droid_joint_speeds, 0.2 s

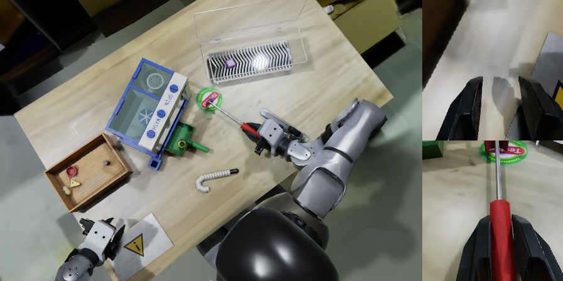R joints -11 -80 92 -22 42 -52 -53, 180 -204 17, 89 9 -44, 10 -100 -1, 17. L joints -42 77 -45 19 -33 -4 -68, 274 209 39, 14 -60 -79, -98 -17 -4, 31. Camera 149 -13 835, 10 -12 -99, -76 -65 0

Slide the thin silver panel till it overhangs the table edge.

[0.00, 0.05, 0.00, 0.10, 0.01, -0.05, 0.04, 1.00, -0.04, -0.04, -0.01, 0.11, -0.02, 0.08, -0.06, 0.61]
